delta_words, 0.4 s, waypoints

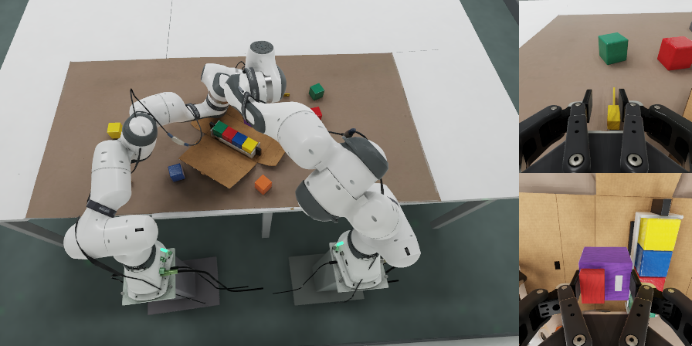R -17 980 721, -6 100 2, -50 -1 -87, 58. L 94 1067 931, 93 36 8, 7 3 -100, 34. Camera 1111, 1 90 43, 100 -1 0

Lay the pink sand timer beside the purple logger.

R left 37 down 17 away 12 cw 2 tipright 1 close 40 L left 90 up 82 near 29 cw 8 tipleft 18 open 34
